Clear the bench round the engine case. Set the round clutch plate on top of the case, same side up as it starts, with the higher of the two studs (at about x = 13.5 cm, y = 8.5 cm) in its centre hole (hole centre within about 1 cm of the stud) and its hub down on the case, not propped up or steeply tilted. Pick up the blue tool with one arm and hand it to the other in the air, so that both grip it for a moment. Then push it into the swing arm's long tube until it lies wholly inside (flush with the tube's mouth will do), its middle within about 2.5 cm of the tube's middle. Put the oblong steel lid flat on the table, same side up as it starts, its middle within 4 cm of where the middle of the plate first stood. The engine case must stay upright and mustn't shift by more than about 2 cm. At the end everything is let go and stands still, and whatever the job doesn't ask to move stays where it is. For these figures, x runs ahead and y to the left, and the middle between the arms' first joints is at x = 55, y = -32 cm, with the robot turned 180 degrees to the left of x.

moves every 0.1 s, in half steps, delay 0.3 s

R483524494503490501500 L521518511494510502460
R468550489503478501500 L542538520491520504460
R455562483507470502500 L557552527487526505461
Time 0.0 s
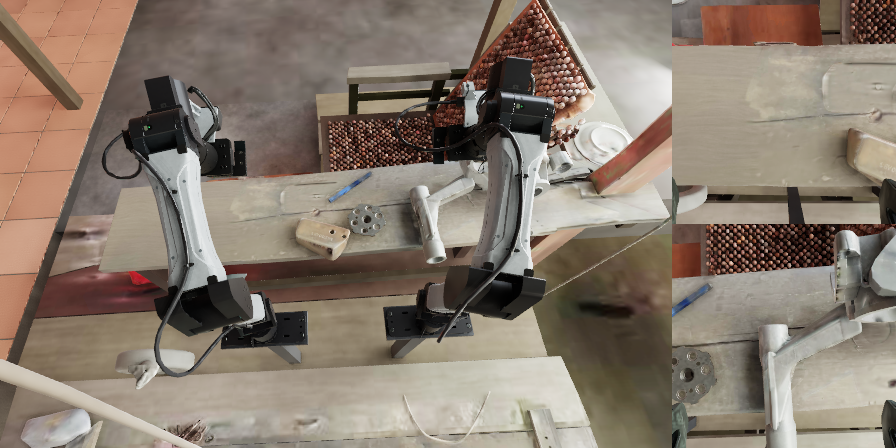C562 R558648368496587549600503505098 L434649361497590544600500507098

R444552489514464503500 L561560530485528506481
R441546497519460504500 L557558532486526508490
R442546501519460504500 L555554533486526509500
R442550501519460504500 L555556533486528509500
R442550499519460506500 L557556532486528509500
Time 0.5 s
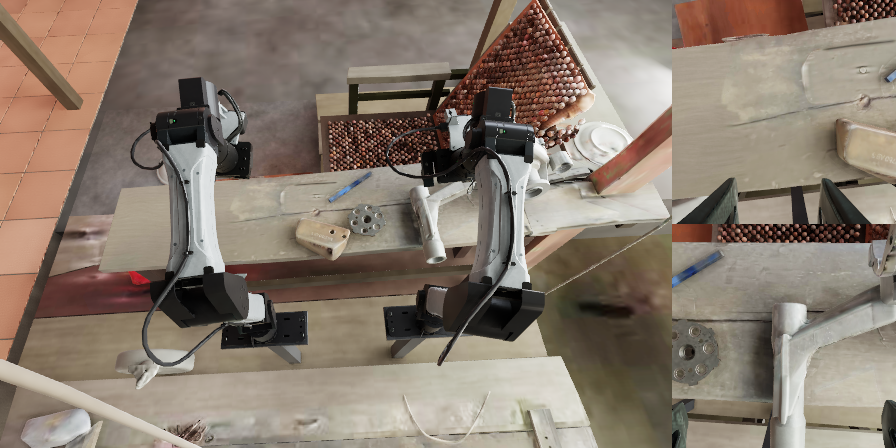C562 R554660364490589545599504514098 L442656364501592539600502494040

R442548499519460506500 L556558528486528509500
R440546499519460506500 L557558527486528509500
R438548500519460506500 L557558527486530509500
R440548499517460506500 L556558528486530509500
R441550497518460508500 L557560527484530508500
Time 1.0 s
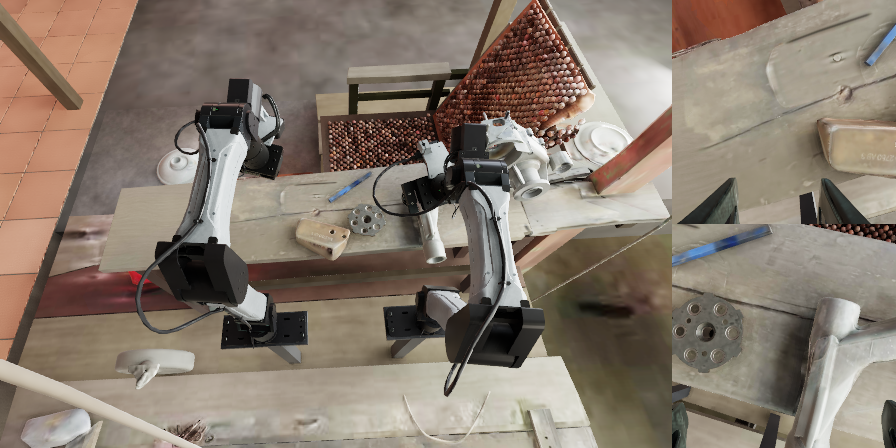C562 R543676360477586545592505538098 L456667371504596529596505472040

R441550497518460508500 L560558529484530508500
R438548496518460508500 L560552529486530508500
R442546501518464508500 L561546530489532506500
R446544505518468508500 L559544531490532508500
R451544506517470506500 L561546530489532506500
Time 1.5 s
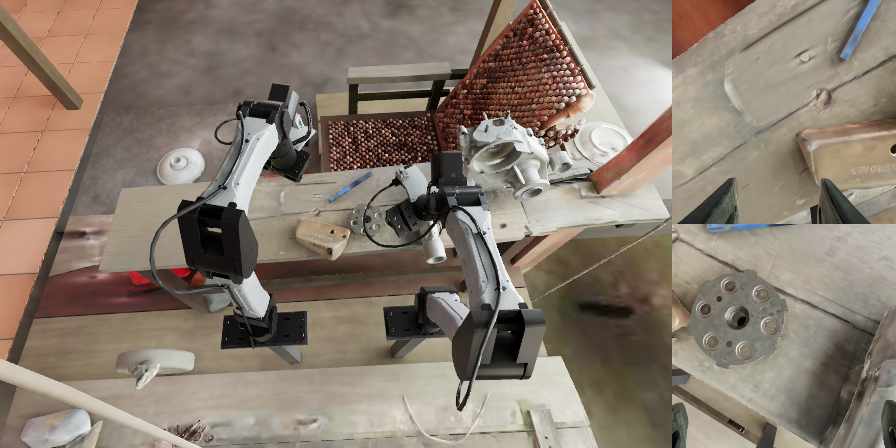C562 R533691356465584541581505558098 L468680377503598517589505454040

R459540511515478507500 L561550530488530507500
R467540519513486506500 L561554526486530508500
R474536523511492507500 L558550523488528507500
R478522521509494507500 L542536514489522506500
R483504517508496505500 L533530509489520506500
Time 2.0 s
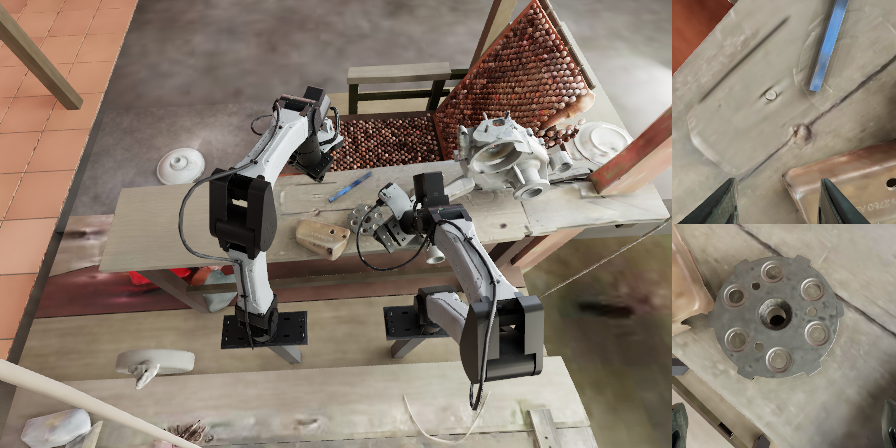C562 R526703354457582538570503571098 L480691384502600509578504437040

R486492514508496505500 L527524509491518505500
R488492507507496506500 L526526505489516506500
R491496504504498505500 L523528498488514507500
R491496499 L519524493487512505500
R491496499 L514518492489510504500
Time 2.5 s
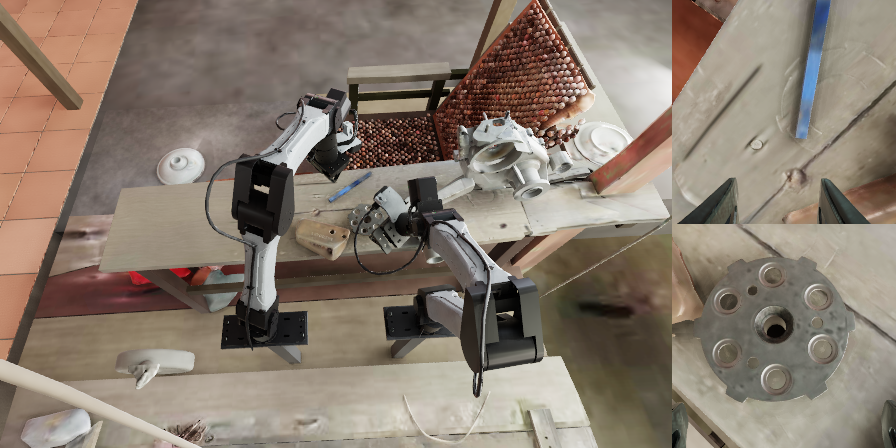C562 R524708357456580540569501573098 L489698390501600506569503428040

R491496499 L512514491489510504500
R493496498 L510514492489510506500
R496496500 L511516489489510506500
R497498499 L510518488489508506500
L506514487489506506500
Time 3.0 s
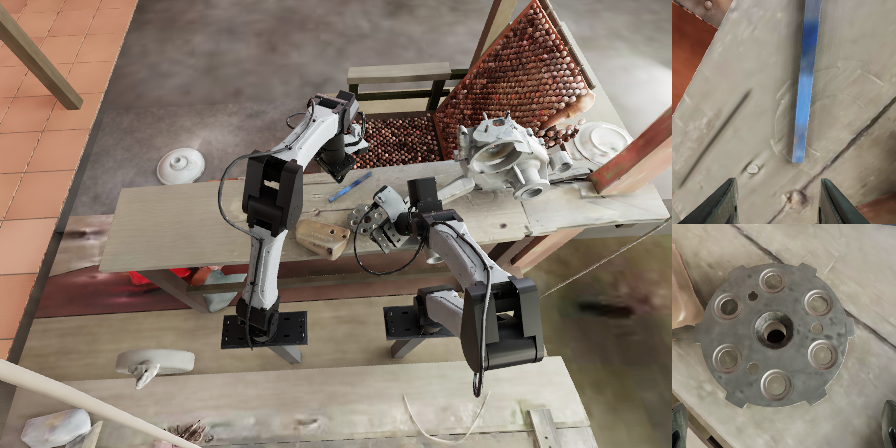C562 R524708357455580541568501573098 L492702392500600503565503424040

L501508487491504504500
L499504487491504504500
L499504485491504504500
L499504485493504503500
L498506484491502504500
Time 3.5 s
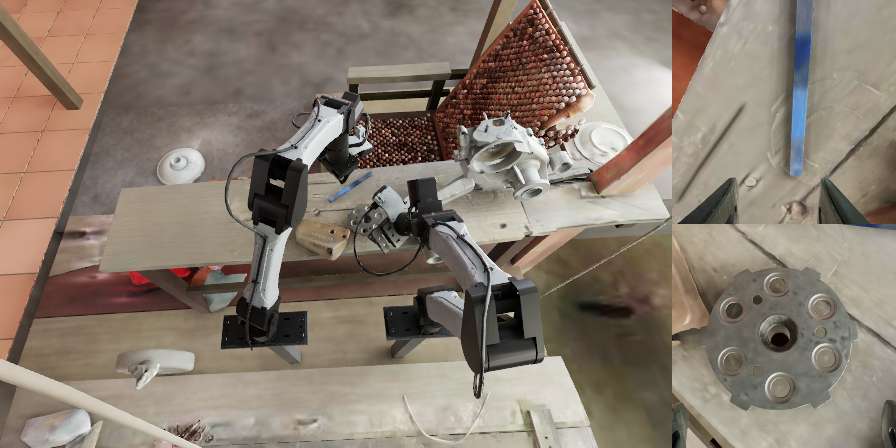C562 R523707357454579541568502573098 L495704392499600502562502422040

L499506485493502503500
L500506489494502502500
L500502494
hold
hold
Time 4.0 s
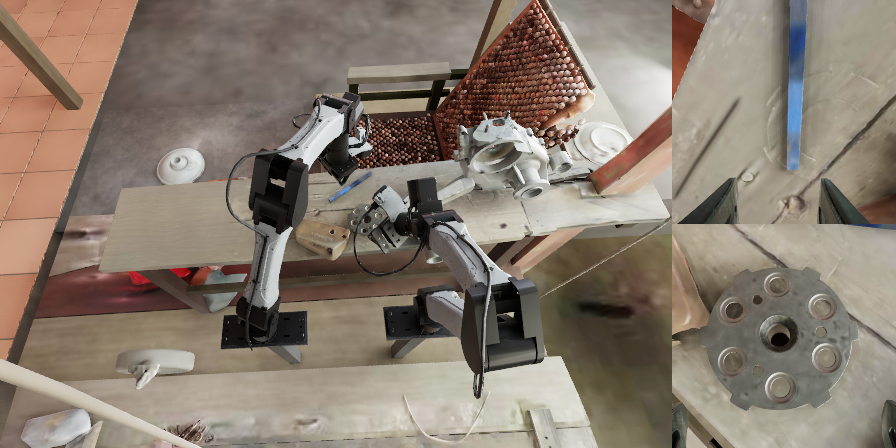C562 R523707357454579541568502573098 L494704391498600499562501421040

hold
R493518505498498501500 L510524505
R488534509 L517546506
R488536509497496499500 L520550507
R487530511 L519558506
R487518518 L516552509
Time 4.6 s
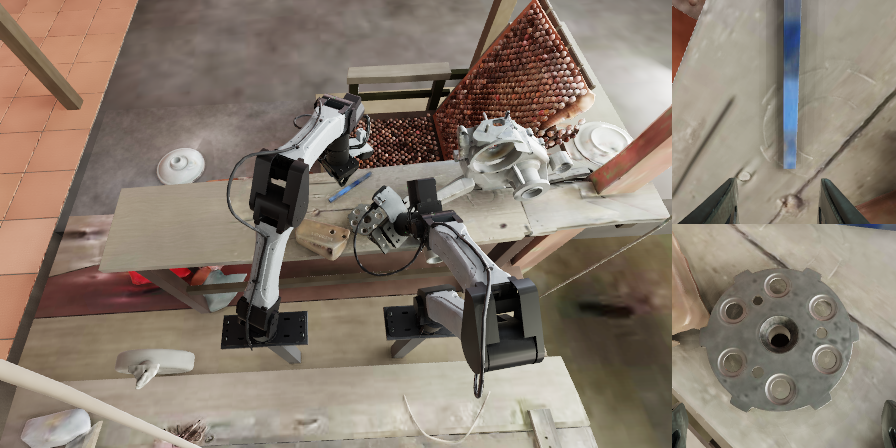C562 R523708357454579541568502573098 L494704391498600499561500421040

R490516519 L514546510
R495518515 L514542510502494499500
R499514513 L511534507502494499500
R497512514 L508530503
R496512517 L503528501
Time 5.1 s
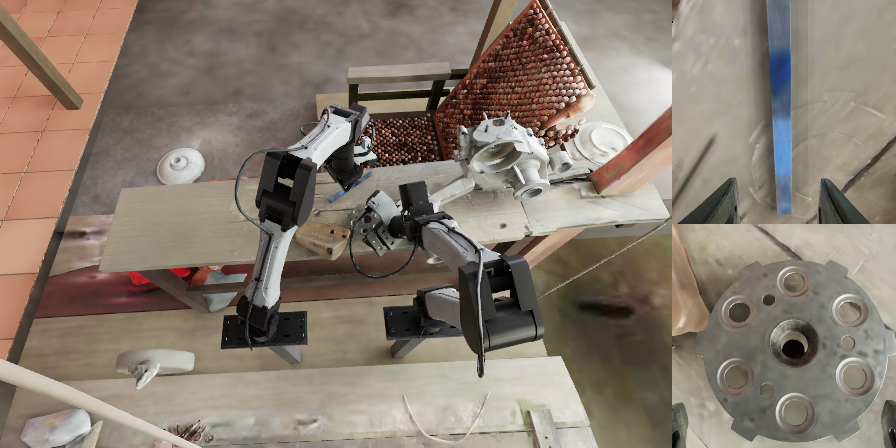C562 R519714358452579538565503576098 L498713392497600498559500420040

R496512517 L500528500
R496512517 L500528500
R494508517 L500528500
R494508517 L500526500
R495504515 L500524500
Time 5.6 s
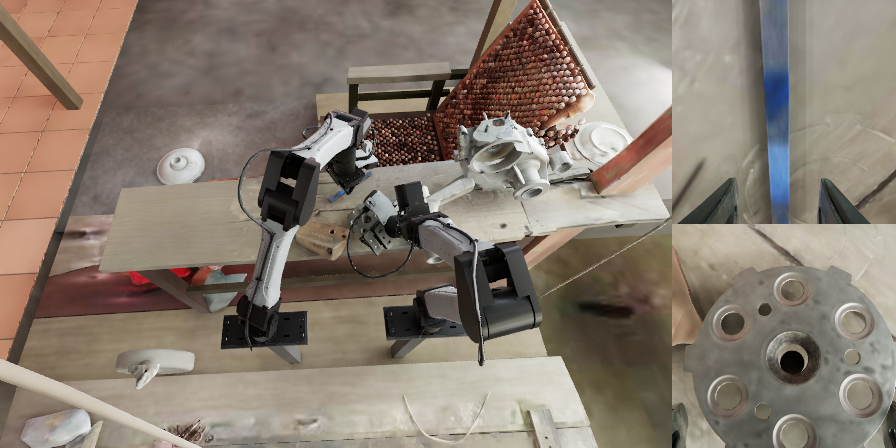C562 R518716359452579538566503575098 L499717392498600499560500420040

R498502511 L500518500
R500498511 L500514500
R500498511 L499514498
R500498511 L499512498
R500498511 L499512498
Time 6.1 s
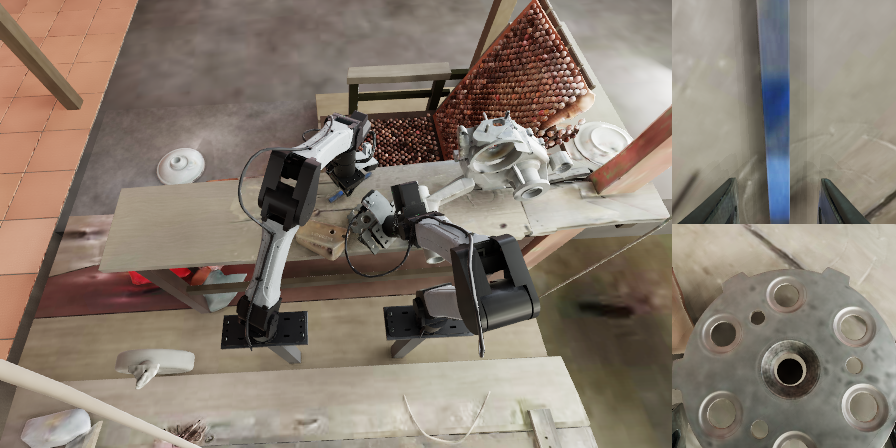C562 R517718360453579538566503575098 L499719392498600499560501420040

R502498510 L499510498
R502496510 L500508500
R501494508 L500504500
R500494506
R501498504
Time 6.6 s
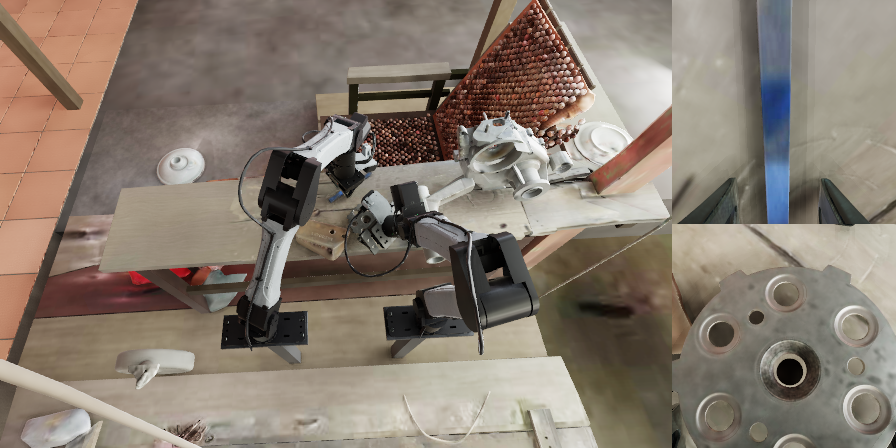C562 R517718360453580538566503575098 L499721392498600499561501421040

hold
hold
hold
R500500500500498500460 L500500500500500500460
R500500500500498500460 L500500500500500500460
R500500500500498500460 L500500500500500500483
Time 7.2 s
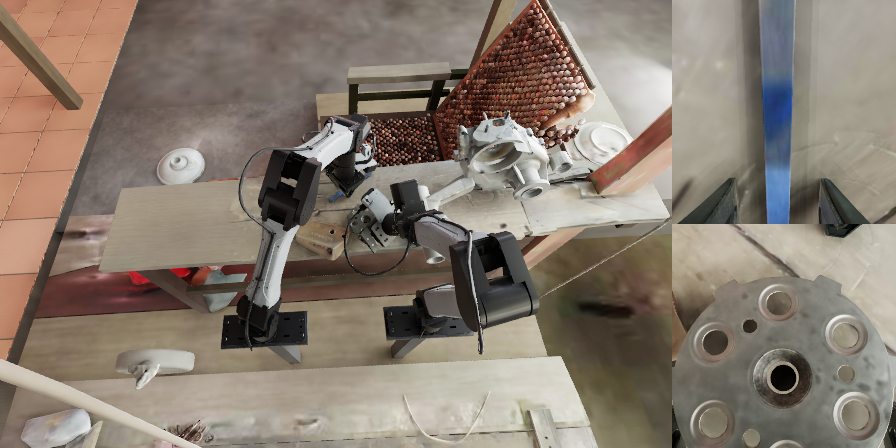C562 R517717361454579539566502575098 L499721392498600499562501421040

R500500500500500500460 L500500500500500500491
R500500500500498500460 L500500500500500500490
L500500500500500500490
R500454500500504500490 L502452499495496491490
R499408498500510500490 L502406499491490482490
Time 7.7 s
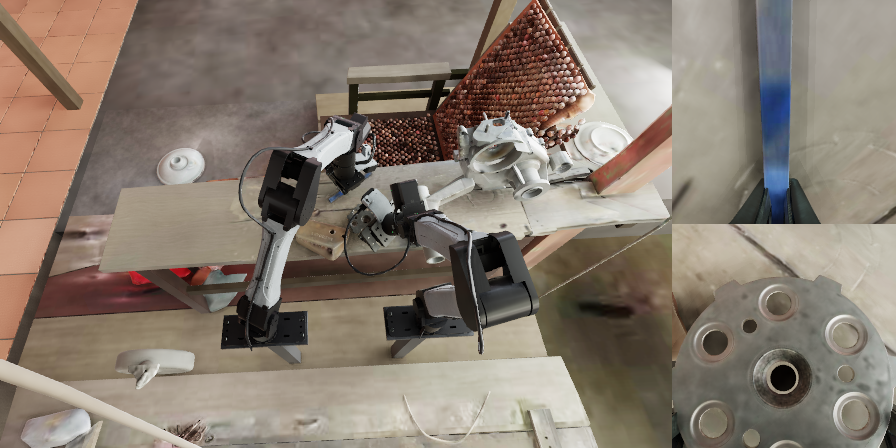C562 R517717362454579539566502575093 L499721392498600499562501421010

R506364504503516501490 L504362500487486473490
R506342511505520502490 L503338501488482468490
R527358513500528500490 L499350487484480463490
R545384511495536498490 L499372470481480460490
R563418513492540497490 L502418461475480462490
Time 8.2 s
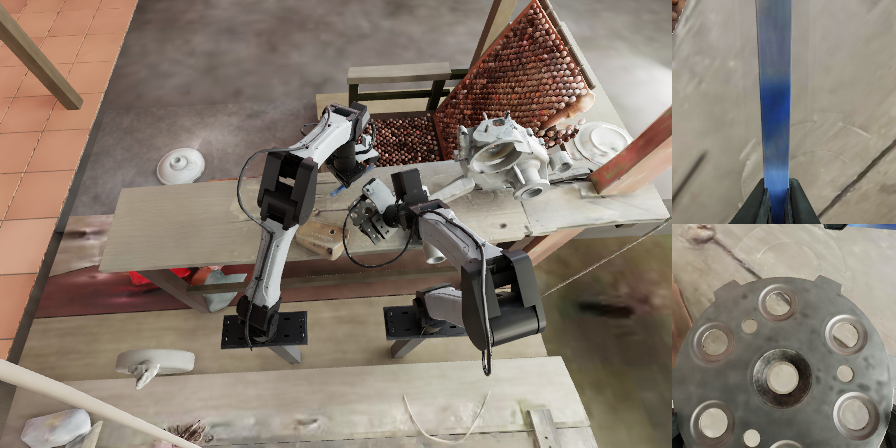C562 R517704363456579542569500572093 L500710393505600497564494423010

R572432520495542498490 L507440467478482464490
R572438526499542498490 L512444481483482461490
R569438534501540497490 L513446489489482459490
R565438542504538499490 L513448489491482459490
R568438545504538499490 L512450491491482460490
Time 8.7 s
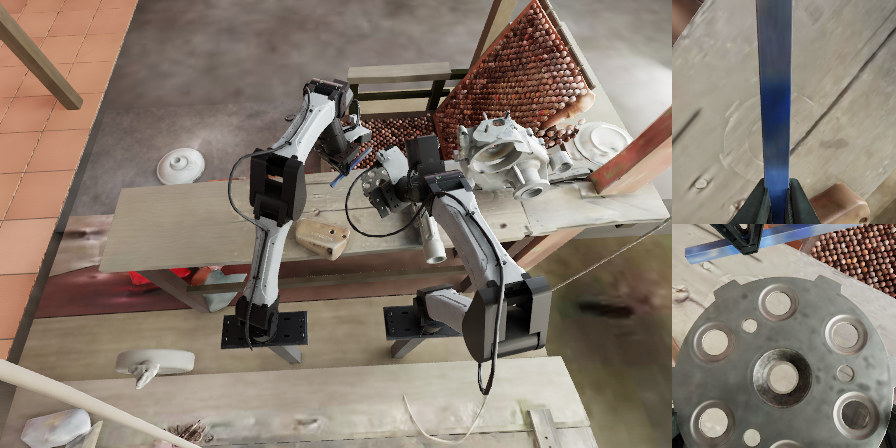C562 R526683369466580550582499557093 L499697391523596486570474434010

R549454533506528500490 L515444499500486466490
R548452531506528500490 L518438502504486464490
R553448531506528500490 L517438500503484463490
R563434542508534499490 L515438501500482460490
R552442536510528498490 L513440506504486464490
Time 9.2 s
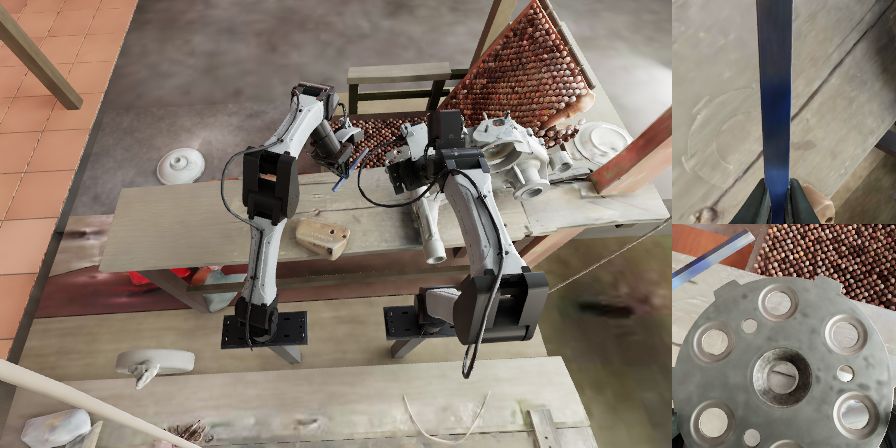C562 R538674376480581555593498537093 L500698389539590479571456445010

R550444535510528498490 L514440508504486464490
R553446533507530497490 L516440502503486463490
R565438542507534497490 L515438501500484460490
R554446535510530498490 L514438503504486464490
R555446533510530498490 L514436508503486463490
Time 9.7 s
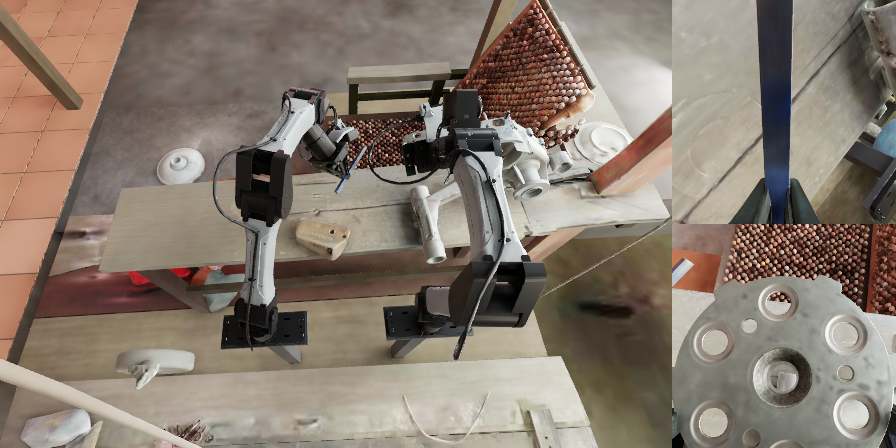C562 R547666382489581558597497523093 L500698387552582478570444455010

R557446532507532497490 L515436507502484461490
R567436541507536497490 L515436505501482457490
R555446533509530496490 L513436506504486464490
R561452524509530496490 L514434508505486464490
R568454521507532497490 L515432507506484459490
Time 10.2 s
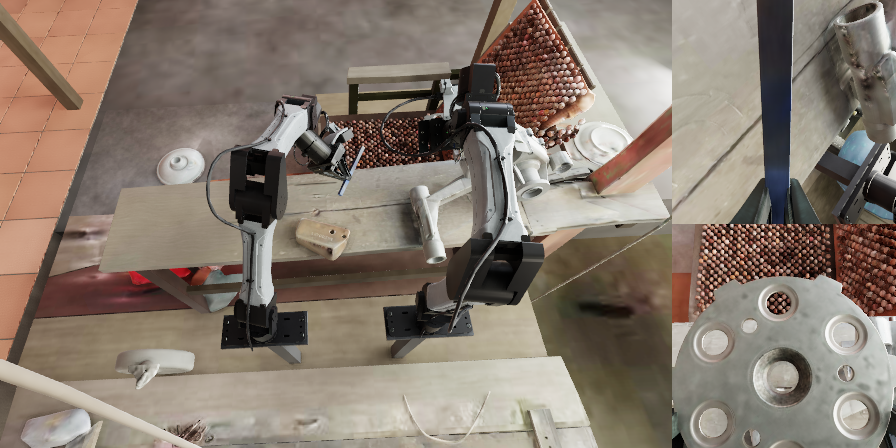C562 R557658389500581559600496506093 L501698386565573478565432466010

R582446529507536497490 L514434503503482456490
R563454525509528496490 L510434509505486464490
R565460518509528495490 L512432515507486463490
R571464512507528495490 L513432512506484459490
R582458520509532495490 L510434505503484458490
